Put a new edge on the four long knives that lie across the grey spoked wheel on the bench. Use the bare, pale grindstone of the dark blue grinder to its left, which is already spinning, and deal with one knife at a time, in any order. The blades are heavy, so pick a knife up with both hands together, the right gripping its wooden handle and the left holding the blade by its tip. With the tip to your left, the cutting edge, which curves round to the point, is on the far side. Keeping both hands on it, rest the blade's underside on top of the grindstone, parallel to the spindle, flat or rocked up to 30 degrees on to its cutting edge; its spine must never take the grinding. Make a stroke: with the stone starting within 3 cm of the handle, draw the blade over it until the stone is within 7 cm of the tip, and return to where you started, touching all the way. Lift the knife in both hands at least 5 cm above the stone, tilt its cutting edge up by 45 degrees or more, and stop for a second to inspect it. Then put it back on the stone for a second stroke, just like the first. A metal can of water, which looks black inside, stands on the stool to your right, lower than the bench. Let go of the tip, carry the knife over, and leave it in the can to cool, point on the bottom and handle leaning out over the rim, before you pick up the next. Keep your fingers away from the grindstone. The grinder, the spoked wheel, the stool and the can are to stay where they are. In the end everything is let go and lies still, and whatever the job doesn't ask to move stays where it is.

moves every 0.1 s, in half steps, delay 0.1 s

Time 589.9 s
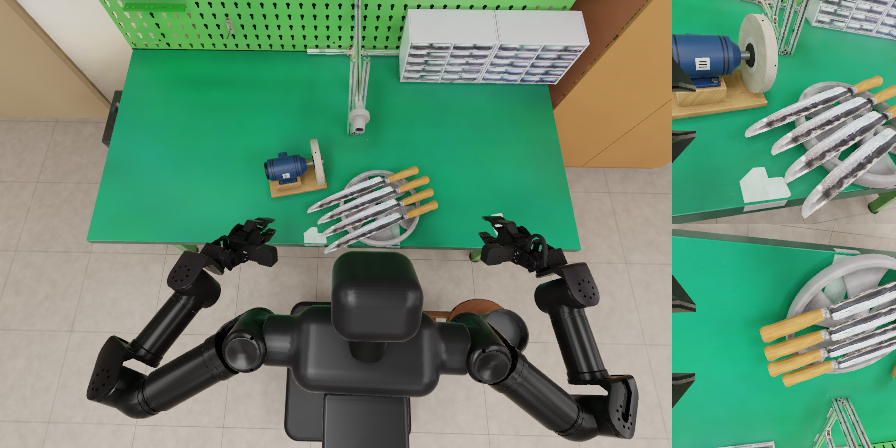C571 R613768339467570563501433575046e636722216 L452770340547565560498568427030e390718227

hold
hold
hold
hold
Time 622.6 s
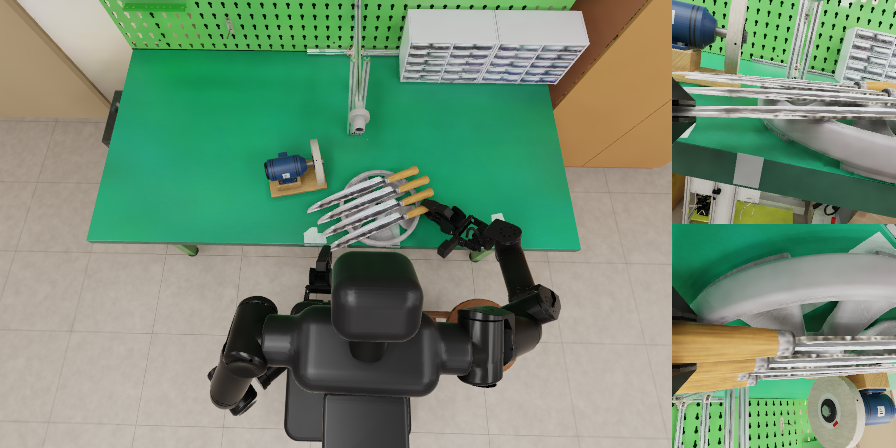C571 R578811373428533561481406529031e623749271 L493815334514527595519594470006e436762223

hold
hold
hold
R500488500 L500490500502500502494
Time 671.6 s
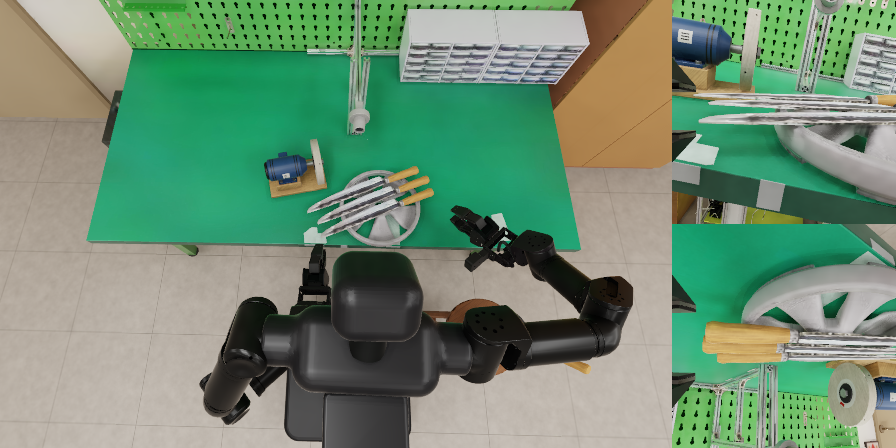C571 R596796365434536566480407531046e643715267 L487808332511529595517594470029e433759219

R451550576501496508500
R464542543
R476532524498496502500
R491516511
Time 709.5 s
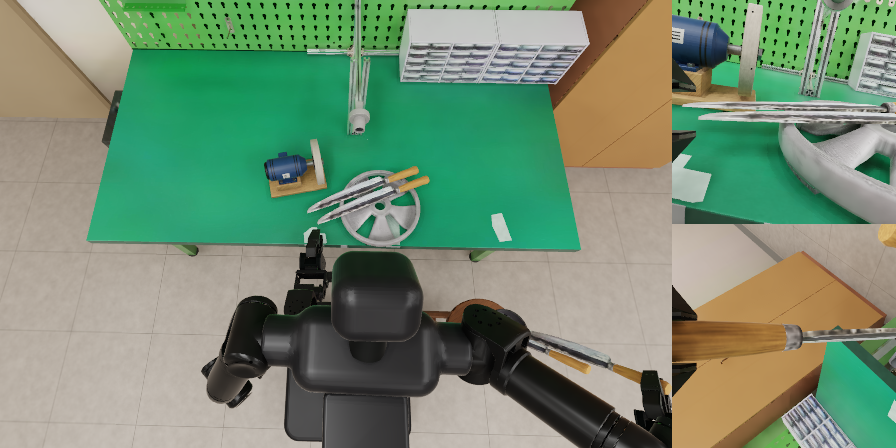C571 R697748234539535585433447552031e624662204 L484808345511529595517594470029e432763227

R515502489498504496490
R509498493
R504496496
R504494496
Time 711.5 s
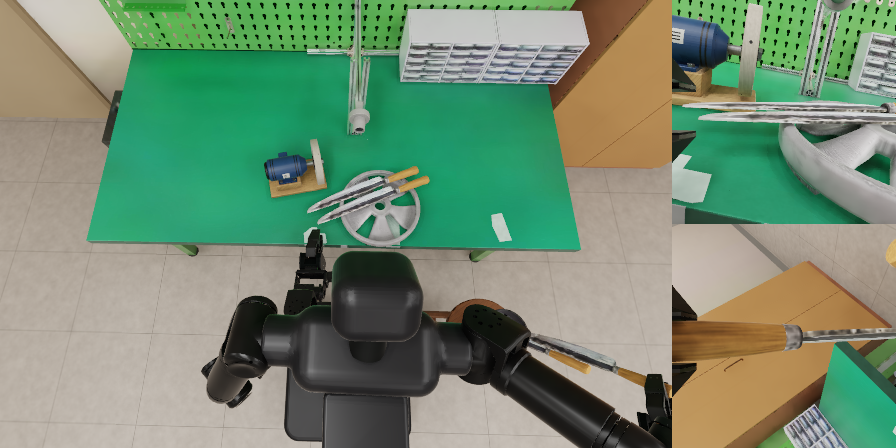C571 R699749233541535584433449554031e624664204 L484808345511529595517594470029e432763227

hold
hold
hold
hold
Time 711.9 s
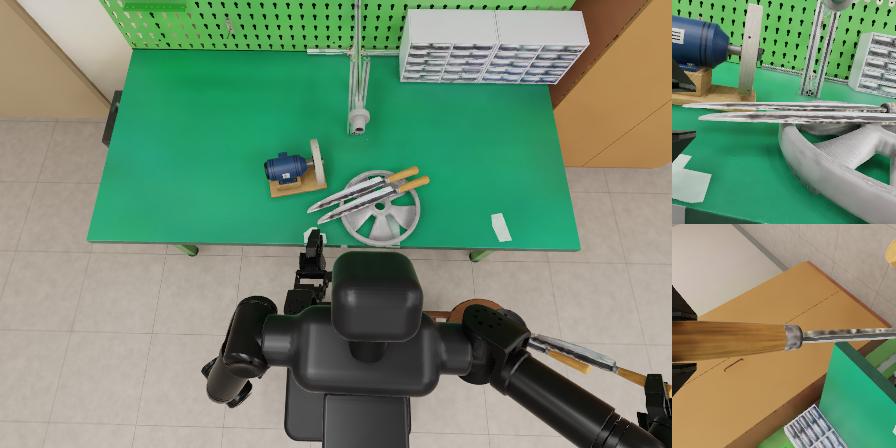C571 R699749233541535584433449554031e624664204 L484808345511529595517594470029e432763227

hold
hold
hold
hold
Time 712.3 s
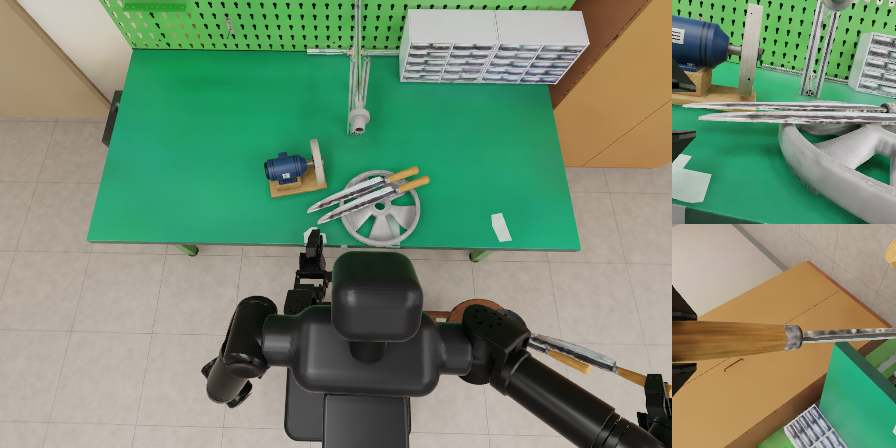C571 R699749233541535584433449554031e624664204 L484808345511529595517594470029e432763227

hold
hold
hold
hold
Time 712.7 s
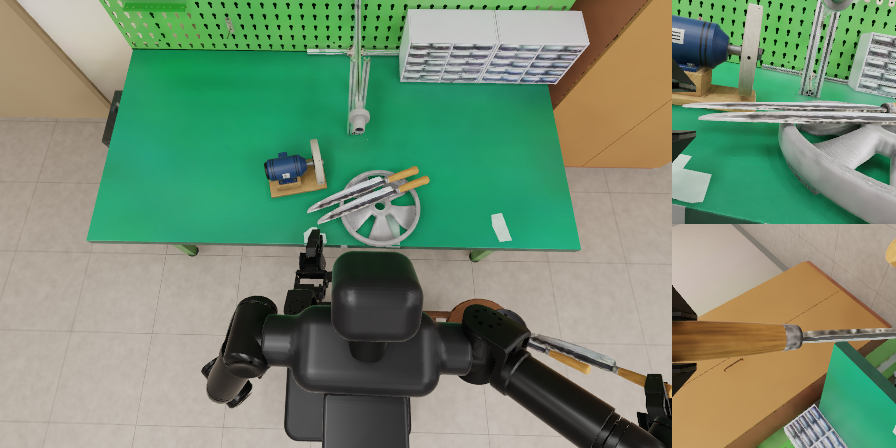C571 R699749233541535584433449554031e624664204 L484808345511529595517594470029e432763227

hold
hold
hold
hold
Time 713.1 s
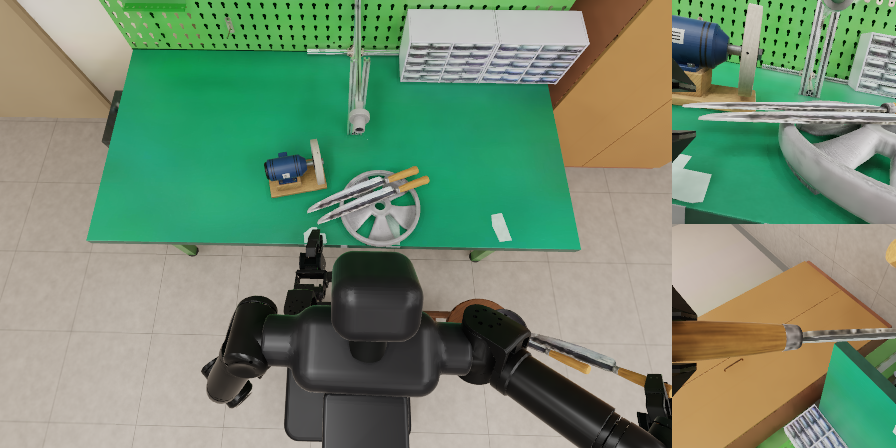C571 R699749233541535584433449554031e624664204 L484808345511529595517594470029e432763227

hold
hold
hold
hold
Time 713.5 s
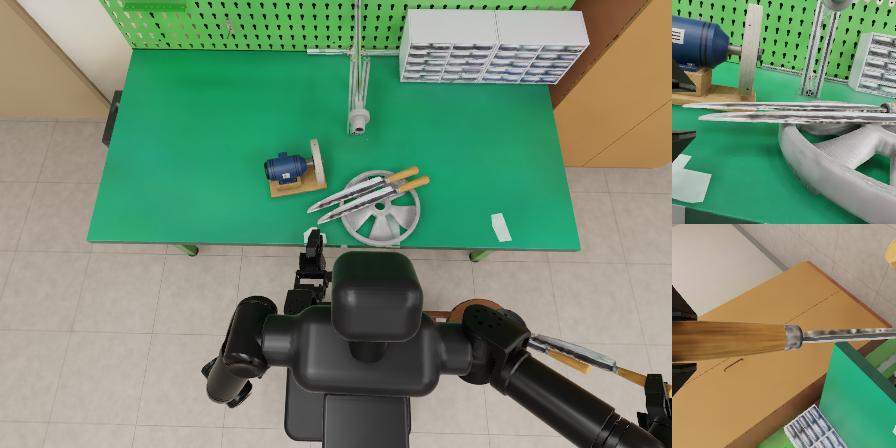C571 R699749233541535584433449554031e624664204 L484808345511529595517594470029e432763227

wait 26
R498510502
R496520502
R487548507502498504490
R483568512501496506490
R478586520501496508490
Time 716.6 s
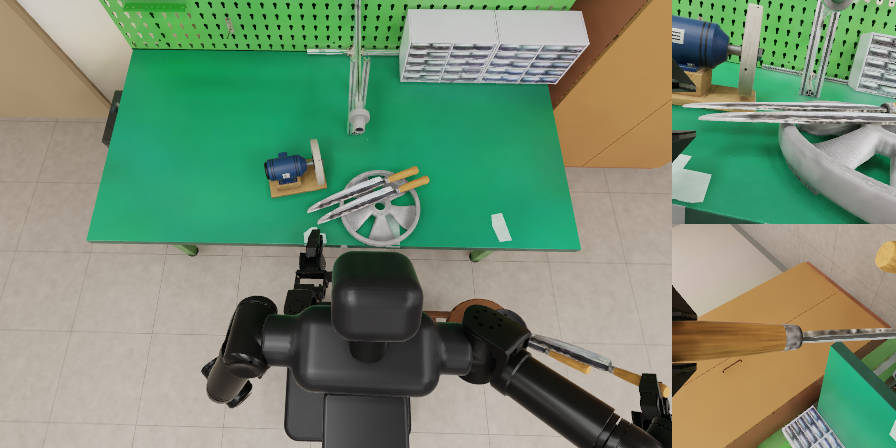C571 R698756233540535585433448553031e626669203 L484808345511529595517594470029e432763227

R478596522501496508490
R474602524503496510490
R474602524503498510490
R475600526503498508490
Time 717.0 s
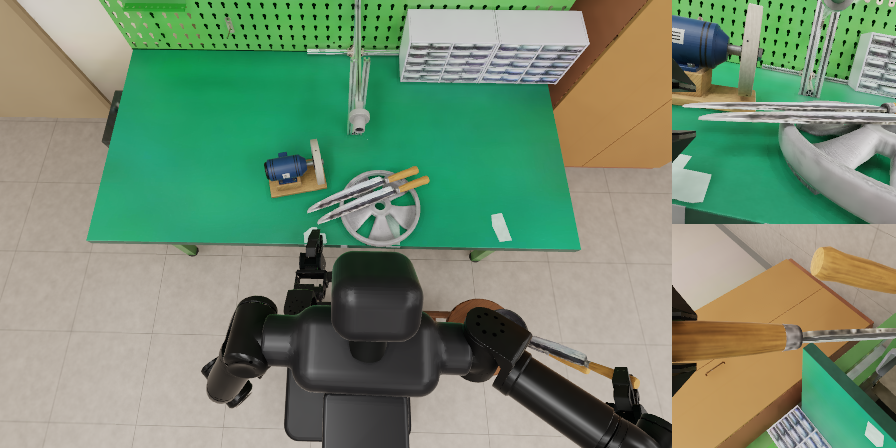C571 R693775237537537585436444552031e631682203 L484808345511529595517594470029e432763227

R475598526503498506490
R478590524504498504490
R480580524506498505490
R482566522504498504490
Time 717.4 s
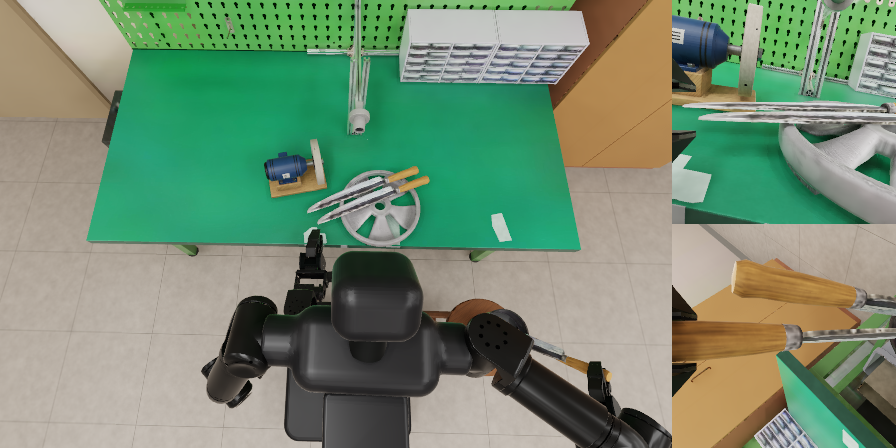C571 R690792239536537586437441551031e633695203 L484808345511529595517594470029e432763227

R484558523504498504490
R488546517e480548480
R489540515e472542473
R498524504
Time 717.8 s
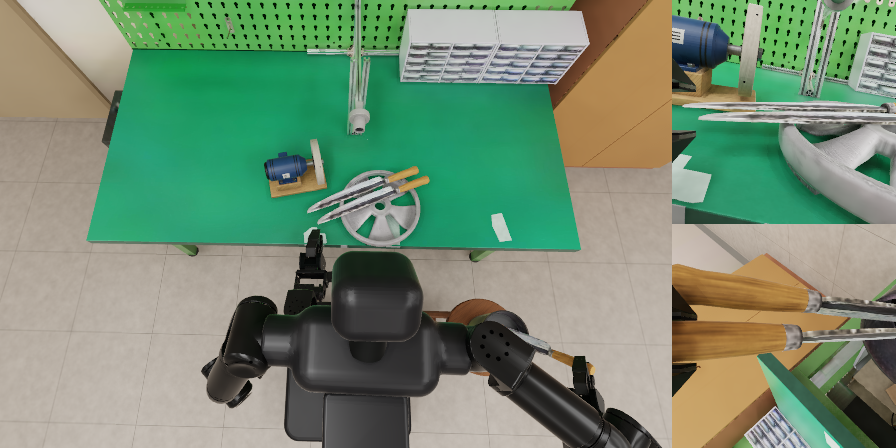C571 R686801243533536587437439549031e631705202 L484808345511529595517594470029e432763227

R500516504
R498512502502500502540
R498508498500500502540e478514478
R505508494498502502540e472514475
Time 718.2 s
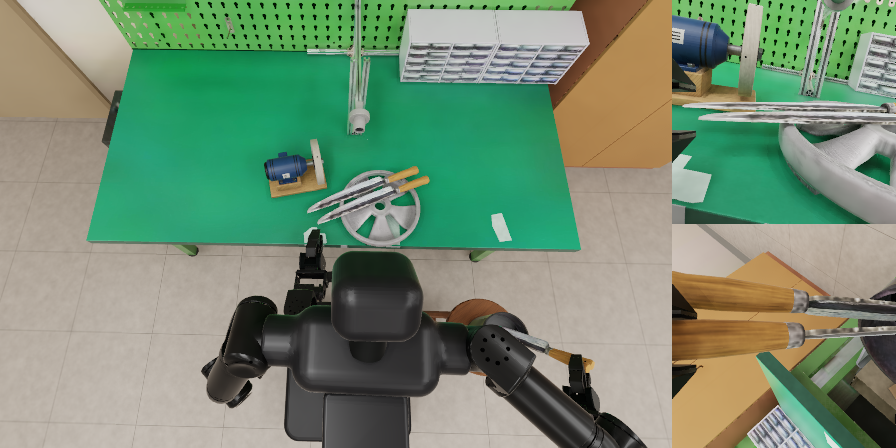C571 R686803244532535588437439548052e628708199 L484808345511529595517594470029e432763227

R511506489500504500537
R508504497500500500523
R502506502500498500513
R500506500e481514486
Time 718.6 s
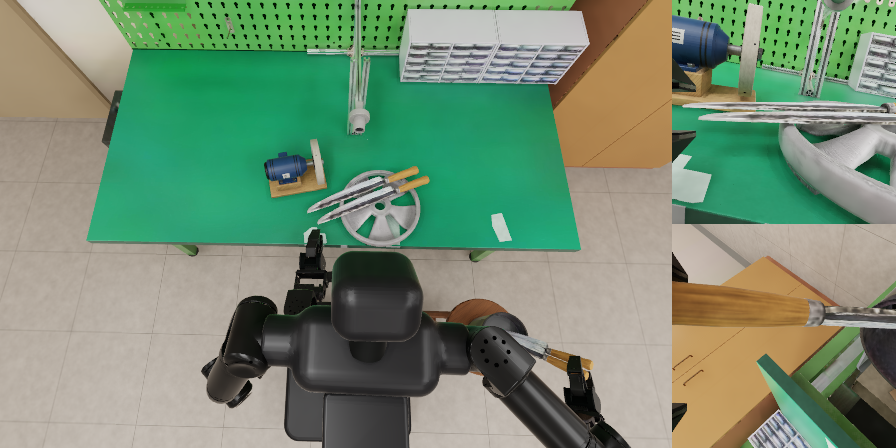C571 R688804242535535587438439550089e625710196 L484808345511529595517594470029e432763227

R500506502e478516482
R506500499
hold
hold
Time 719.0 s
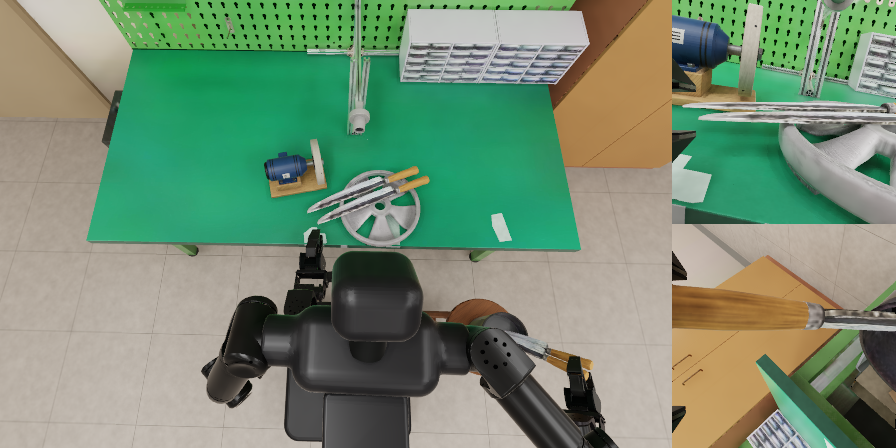C571 R688804242534535587438439549089e623712195 L484808345511529595517594470029e432763227

hold
hold
R495498491
R492494483
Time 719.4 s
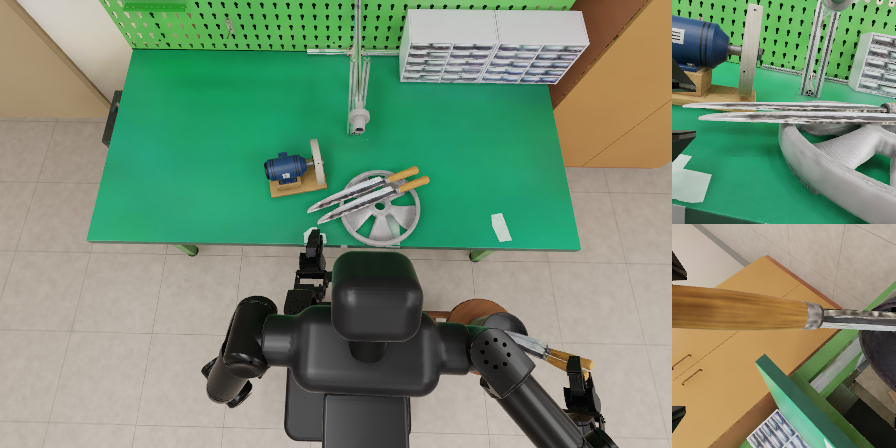C571 R688804242534535587438439549089e622711194 L484808345511529595517594470029e432763227

R484484460
R477476444
R444458459497494508500e467444463
R413442486497488516500e469410465
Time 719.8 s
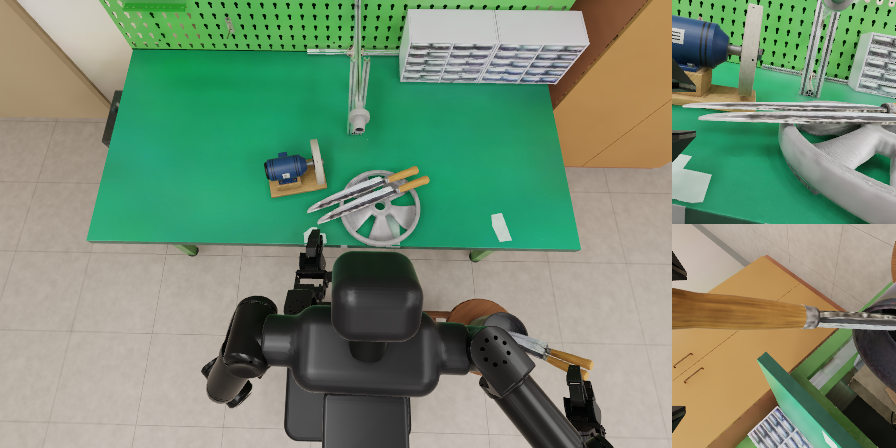C571 R681800235531537588438437548089e620705191 L484808345511529595517594470029e432763227

R401430527496484520500
R392434554494482522500
R390438578494478524460
R392442580494478526460
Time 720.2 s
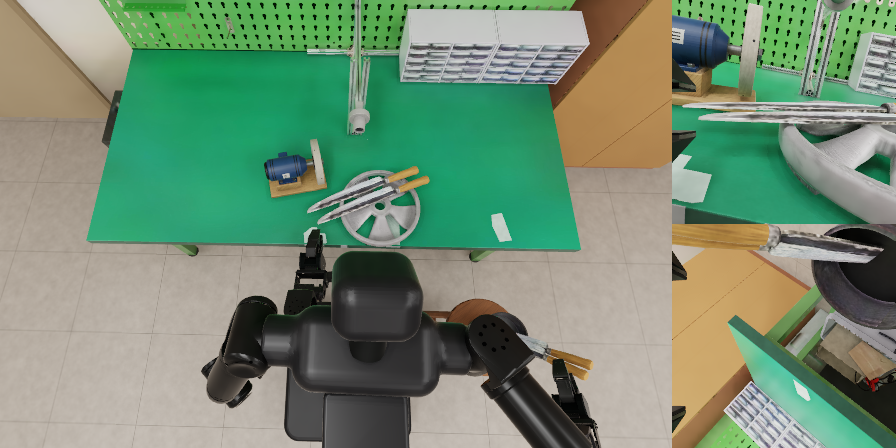C571 R660788245514542589443430543081e618686190 L484808345511529595517594470029e432763227

R399450593494478524465
R402460601494478524484
R407470614496478524495e537452556
R415478619496480522500e545468558
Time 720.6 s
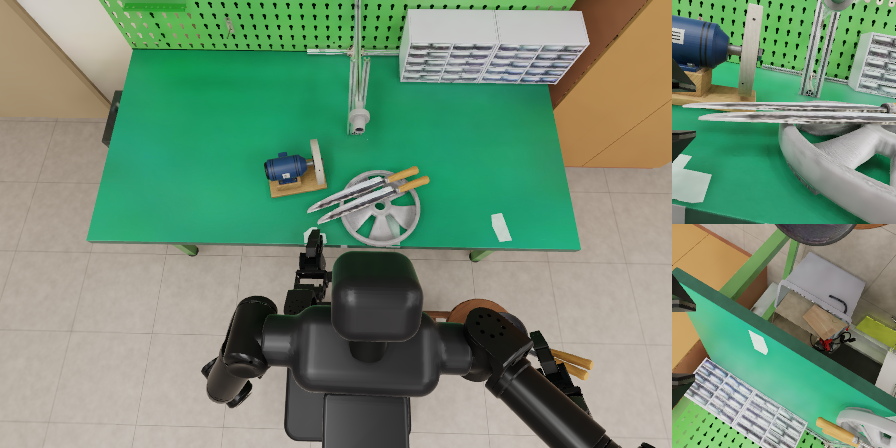C571 R641780265495546588450422538046e622673197 L484808345511529595517594470029e432763227

R416488625496480522500
R420494627498480522500
R425498634498480520500
R429504636498482520500
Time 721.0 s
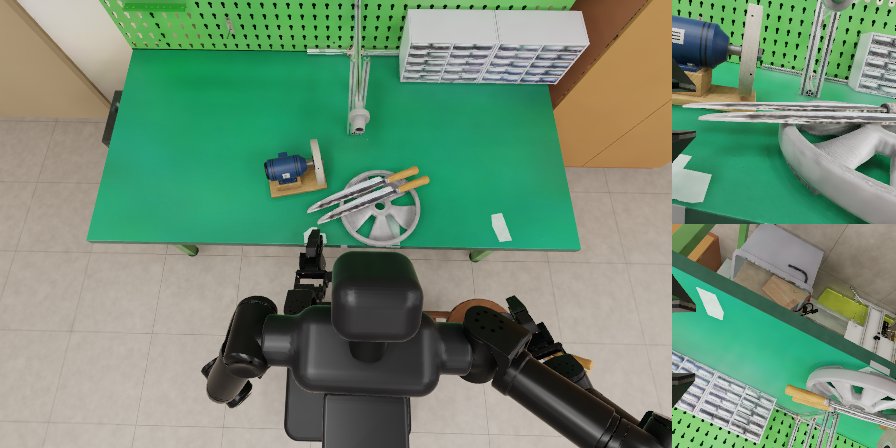C571 R627779290477548585457417535046e632674208 L484808345511529595517594470029e432763227

R433506638500482518500
R435510641500482518500e560558588
R440514643500482518500e557564600
R439520639499482516500
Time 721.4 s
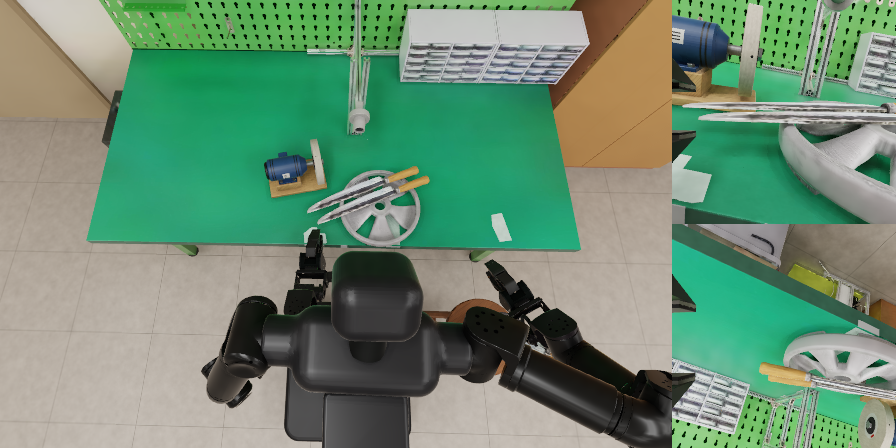C571 R615782317462545581465412533046e642684223 L484808345511529595517594470029e432763227

R443520639500482516500
R443518641500484516500
R445522641500484516500
R443522641500484516500
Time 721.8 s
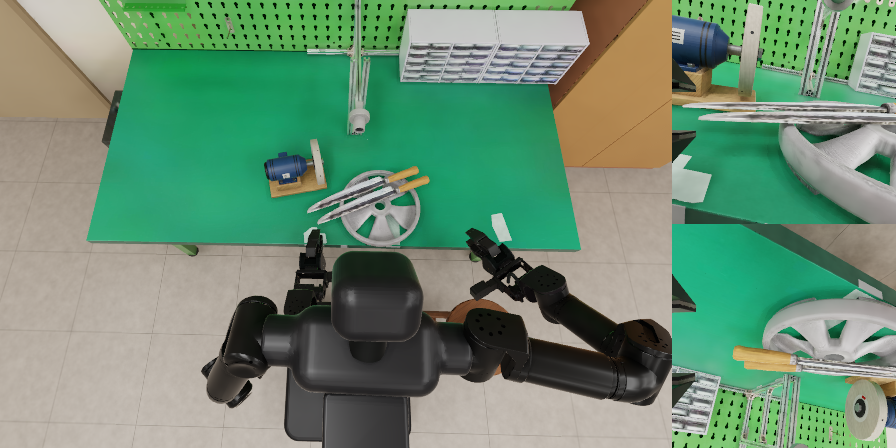C571 R604787344449542575472409531046e647699245 L484808345511529595517594470029e432763227

R443526641499486516500
R441528641499486516500
R439536633499486514500
R440540627501488512500
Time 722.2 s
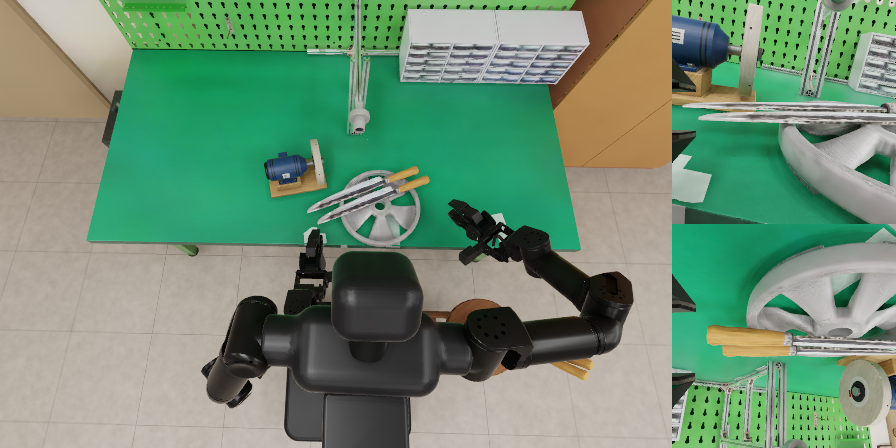C571 R594794370438537569479407531046e642714270 L484808345511529595517594470029e432763227

R444548599501490510500e430578602
R449552574499494506500e428572580
R466546541
R476532524498498502500
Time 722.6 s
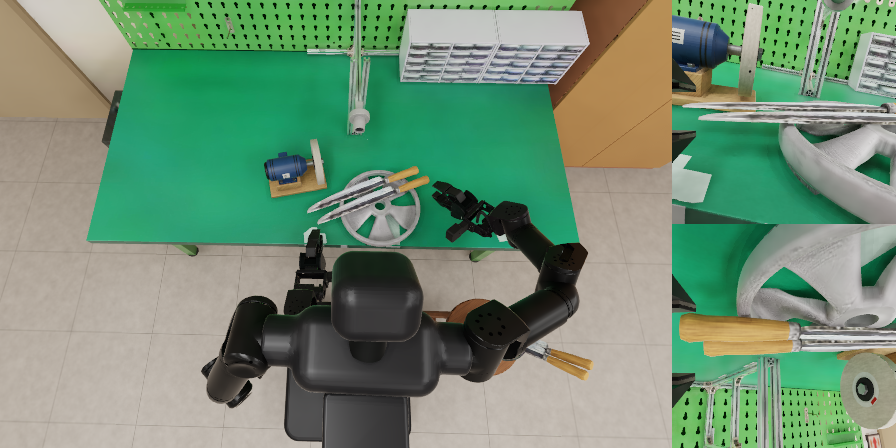C571 R585803386433534566482406530046e632725287 L484808345511529595517594470029e432763227

R489512513
R494506503
hold
hold
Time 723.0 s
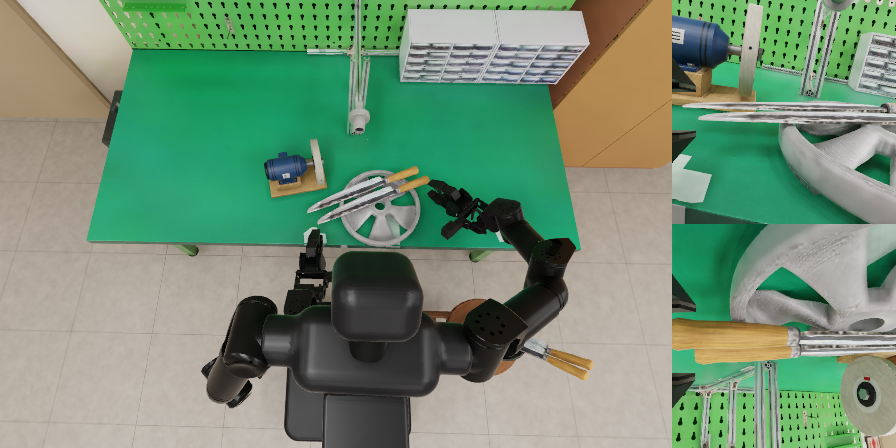C571 R583804387432534566482406530046e628728290 L484808345511529595517594470029e432763227

hold
hold
hold
hold
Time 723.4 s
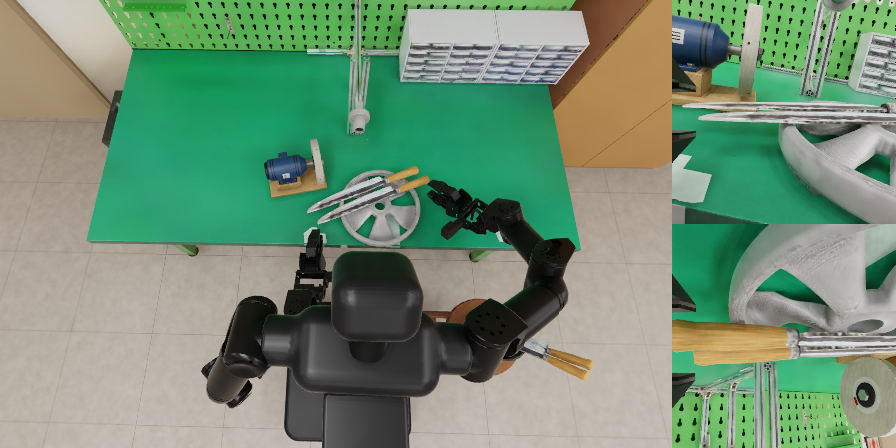C571 R583804387432534565482406530046e628728290 L484808345511529595517594470029e432763227

hold
hold
hold
hold
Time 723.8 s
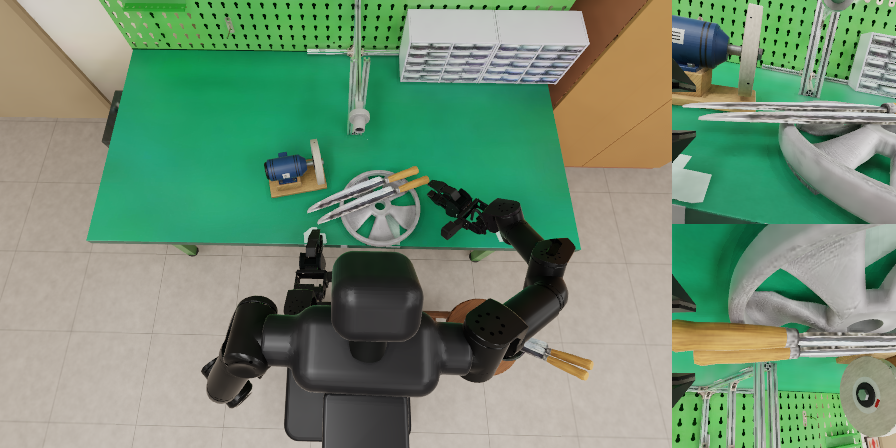C571 R583804387432534565482406530046e628728290 L484808345511529595517594470029e432763227

hold
hold
hold
hold
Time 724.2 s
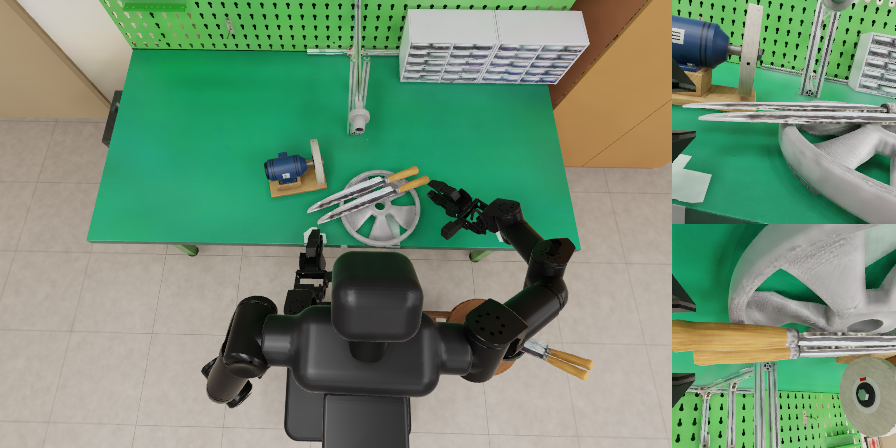C571 R583804387432534565482406530046e628728290 L484808345511529595517594470029e432763227

hold
hold
hold
hold
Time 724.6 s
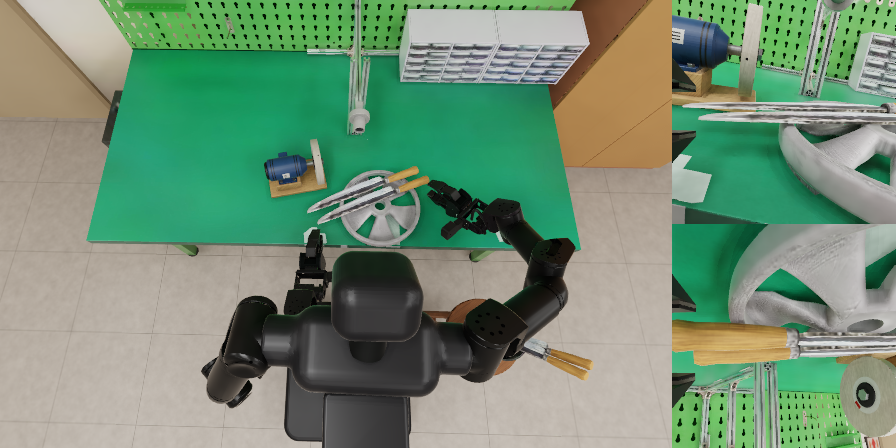C571 R583804387432534565482406530046e628728290 L484808345511529595517594470029e432763227

hold
hold
hold
hold
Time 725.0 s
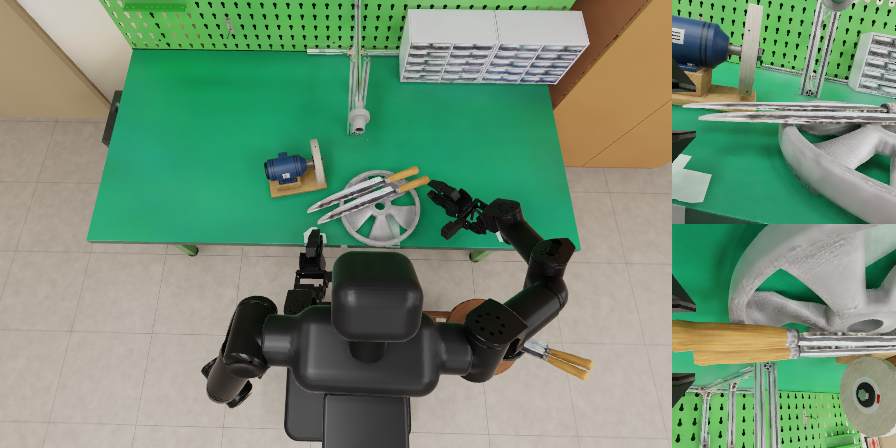C571 R583804387432534565482406530046e628728290 L484808345511529595517594470029e432763227

hold
hold
hold
hold
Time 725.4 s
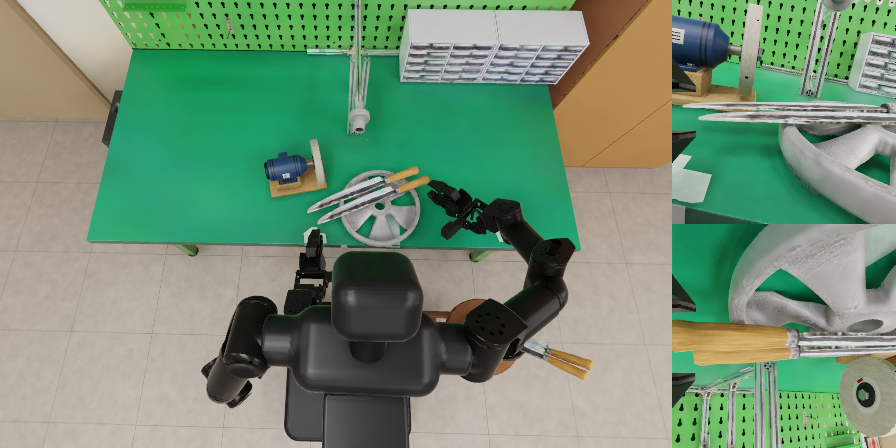C571 R583804387432534565482406530046e628728290 L484808345511529595517594470029e432763227

hold
hold
hold
hold
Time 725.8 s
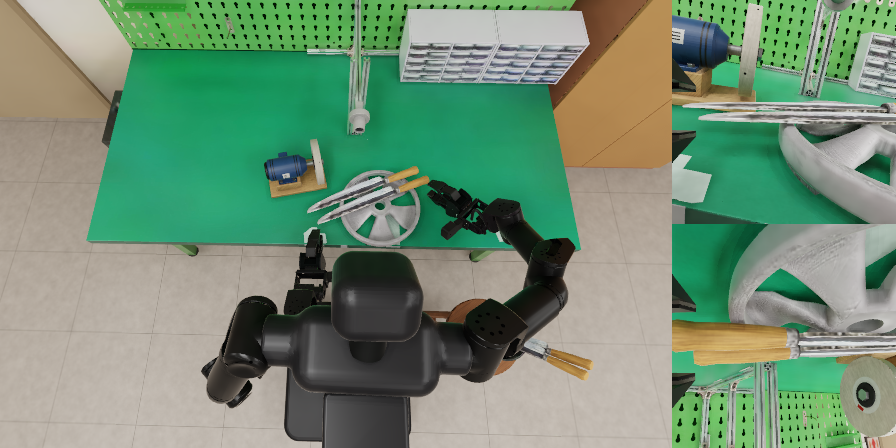C571 R583804387432534565482406530046e628728290 L484808345511529595517594470029e432763227

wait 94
R496502504 L501504506
R491506509 L503506512
R482514520 L505510531502502500500
R473520528 L508514543
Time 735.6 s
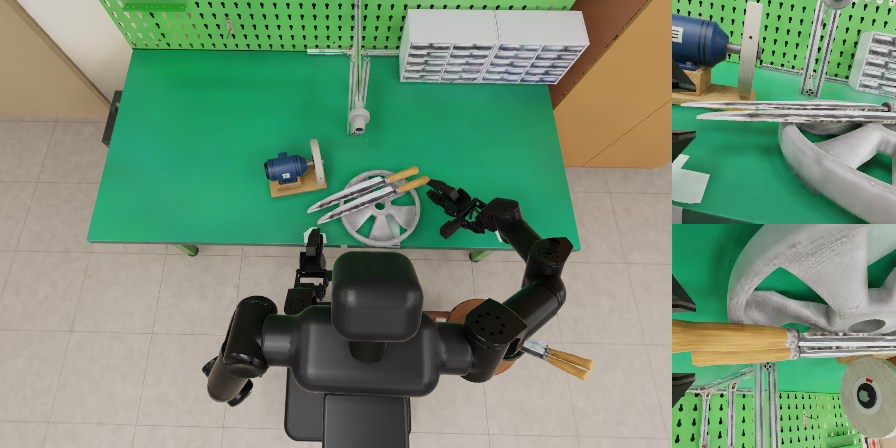C571 R582805389433534566482406530046e625729292 L485810347512529595517594469029e433764230

R465522531 L505514553
R463522531 L507514553
R467518527 L506510547
R472514523 L504508539
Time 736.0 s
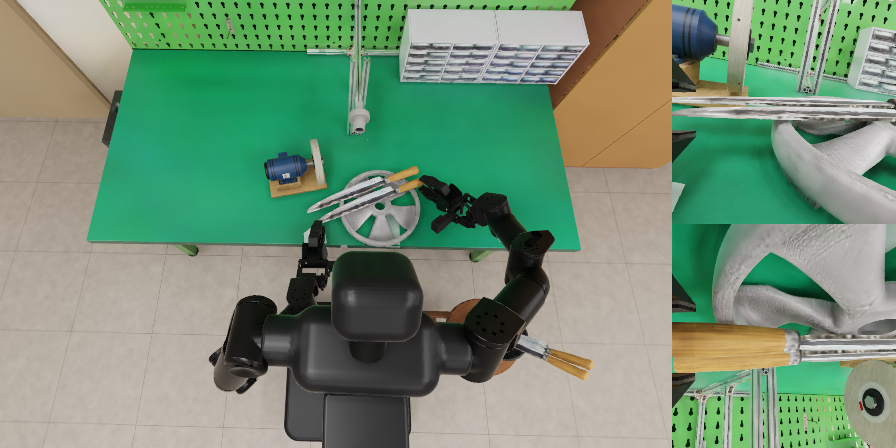C571 R575809395432534566482406530046e618733298 L486813357512528595517594470029e436767236

R482510516 L504504524
R489506509 L500504516
R496504504500502502460 L501502508498500500470
R500502500500502502460 L500500504500500502470e495500510
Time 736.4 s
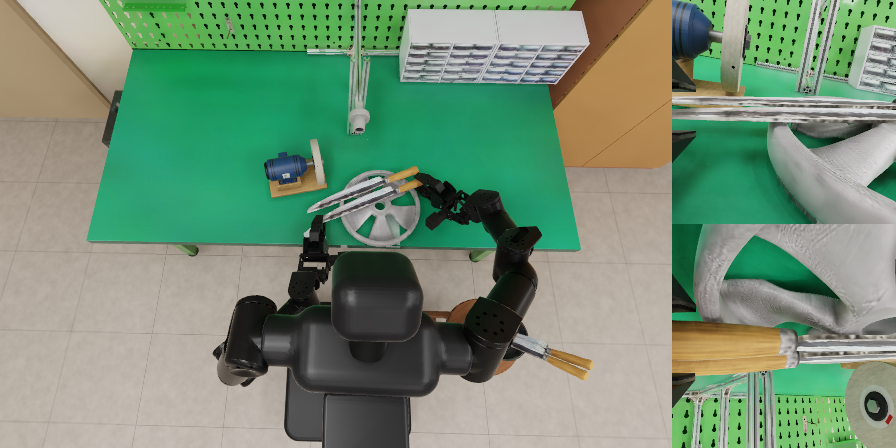C571 R573811398432533566483406530036e613735301 L486814360512529595517594470020e437768239

R500500500500500500464 L500498502500500500480
R502498502500500500470 L502498502500500500494
R502498502500500500470 L502498502500500500494
R502498502500500500470 L502498500500500500494
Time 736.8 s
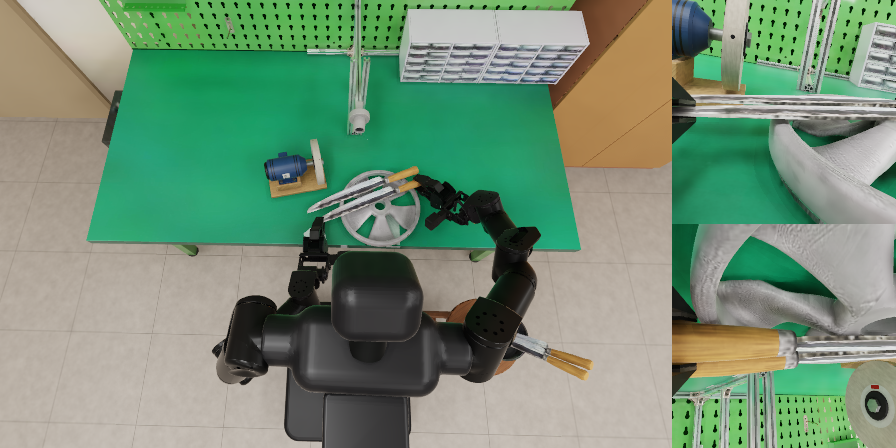C571 R573811398432533566483406531031e612736301 L486814360512529595516594469007e436768240

hold
hold
hold
hold
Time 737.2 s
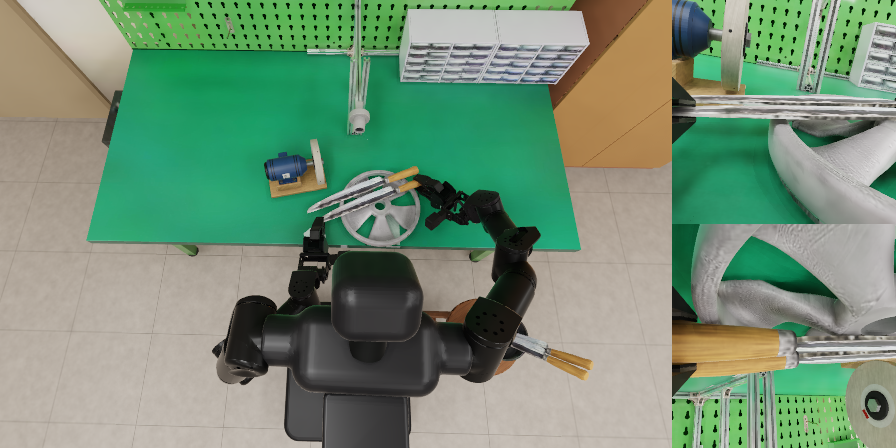C571 R573811398432533566483406531031e613735300 L486814360512529595516594469007e437768240

R500490500 L500490500502500500494
R500480500 L500480500504500500494
R498448498 L498448500512500505494
R496424498 L496422500515500507494
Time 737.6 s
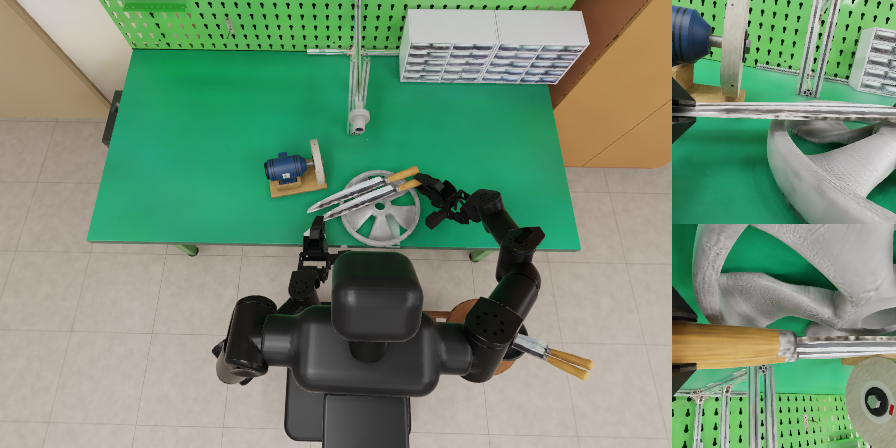C571 R572807398433534566483407531031e618732298 L486809360511526596515595473006e434767240

R465406493500504502490 L461404506516504505495
R433404490498506502490 L425400511512508505496
R399412481495506506490 L386410515507508509496
R391424480495508506490 L380418517503510506497
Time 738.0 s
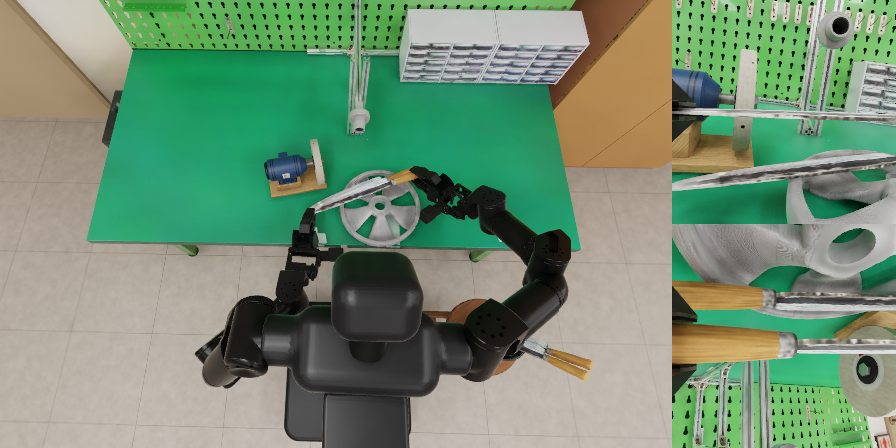C571 R562790397436536568484407534031e628725293 L474790362515518597511597480004e421760239

R383436479493510505490 L372430518497510506497
R381438481493510505490 L370432520495510506497
R379440489495508506490e474522520 L367436530495510508497
R376444496496508504490e459530530 L366440536495510508498
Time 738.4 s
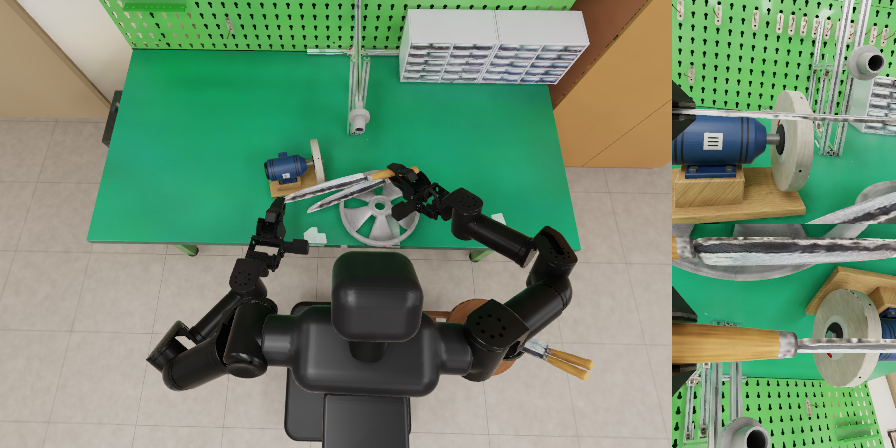C571 R540780394442539571489409540031e626725294 L450777367522522595508597476003e401743240

R378456519495508506490 L368452554495508508498
R380468537495506506490 L371464570495506506498
R401486569 L395486593
R421496595 L416502607
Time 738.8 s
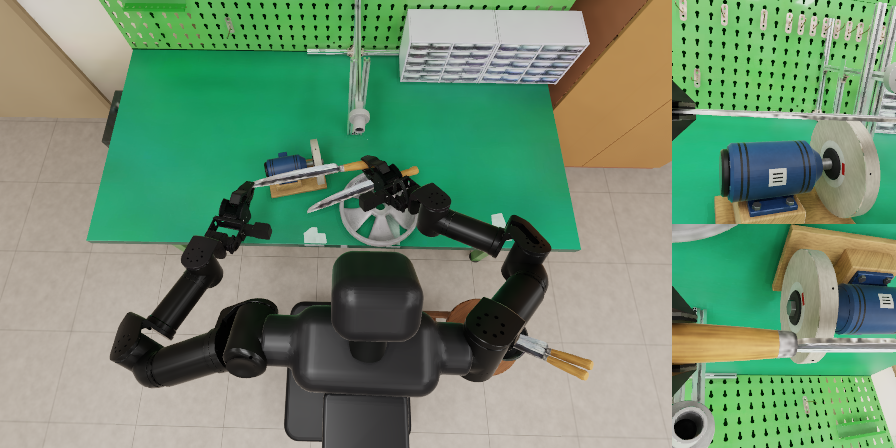C571 R518775401444540573492410544031e614730303 L427771380527526593504596472003e391731247

R452504584 L448508587
R468500559 L464502565
R483500537 L480500538
R488498523 L486500525
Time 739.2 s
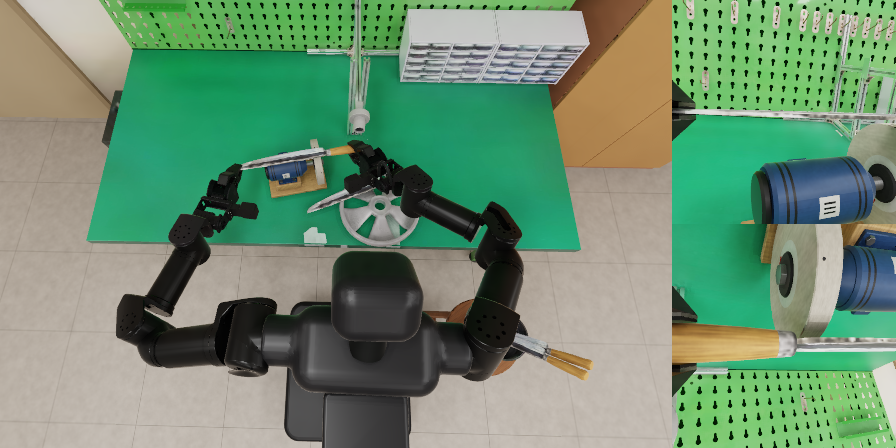C571 R512777414444540573493410544031e602730310 L420772393527526593504596472003e391732257

R493498509 L491500513
R496498504 L493500505
R498498500 L494498501
R498496500 L496498502
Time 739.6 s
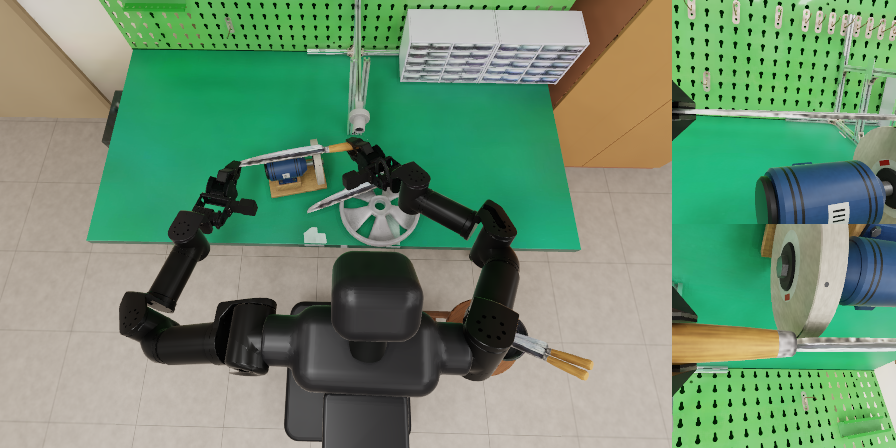C571 R511777415444540573493410543031e599730311 L420772394527526593504596472003e392733259

R498496500 L496500502
R498498500 L496500502
L496500502
hold
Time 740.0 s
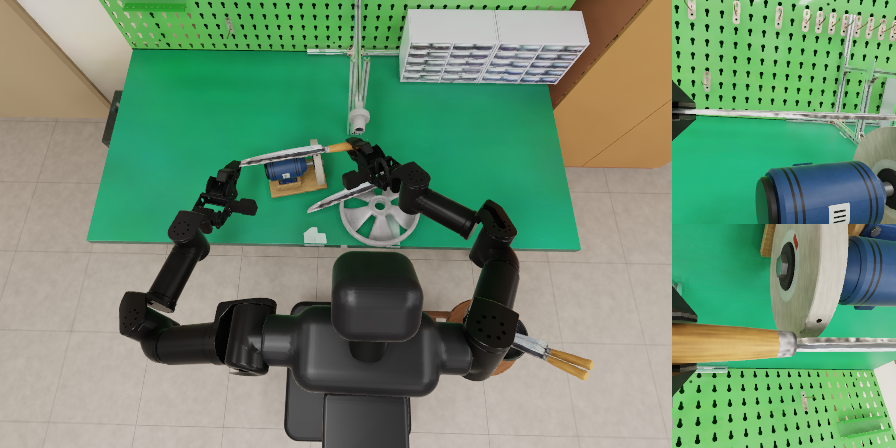C571 R511776415444540573493410543031e599730311 L419772394527526593504596472003e392733259

hold
hold
hold
hold
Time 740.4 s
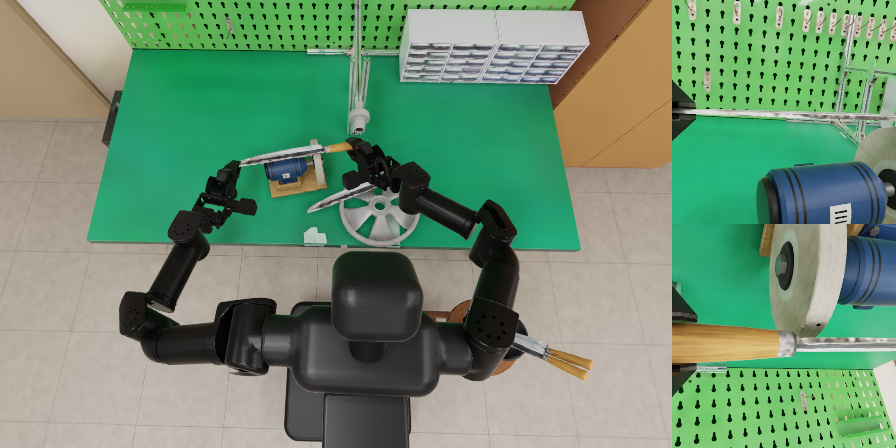C571 R511776415444540573493410543031e599731311 L419772394527526593504596473003e392733259

R494508499 L494510497
R486518499 L492518497
R486522499 L498524498
R490520497 L506522501
